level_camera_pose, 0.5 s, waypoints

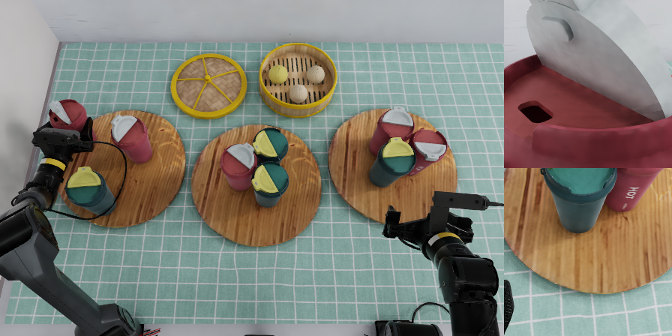R 322 747 217, 11 74 66, 99 -5 -11, 99. L -468 856 497, 9 15 98, 99 4 -10, 78. Camera 969, -1 92 39, 100 1 0
R580687304511574566599495489099 L383714374509515598599504490078

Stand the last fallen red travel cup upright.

R580687304511574566599495489100 L383713374509514599599504490066
